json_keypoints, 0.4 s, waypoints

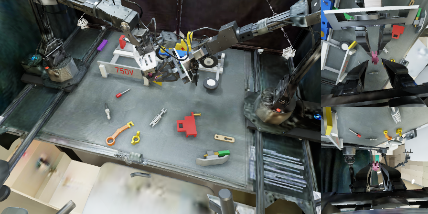R -57 -11 175, -43 77 -47, -87 -49 0, 17. L -70 10 193, 12 -20 -97, -87 -50 0, 42. Camera -563 -161 708, 57 15 -81, 25 -97 -1
{"right": {"points": [-5.3, -102.8, 231.3, -41.2, -1.7, 174.5, -73.7, -20.1, 174.5]}, "left": {"points": [-83.4, 33.4, 309.7, -96.3, -5.5, 192.8, -42.9, 25.2, 192.9]}}

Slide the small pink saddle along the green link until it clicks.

{"right": {"points": [-5.7, -101.8, 233.7, -47.8, -3.7, 177.6, -68.8, -15.6, 177.7]}, "left": {"points": [-82.5, 31.2, 307.6, -96.2, -8.8, 191.0, -42.0, 21.7, 190.8]}}
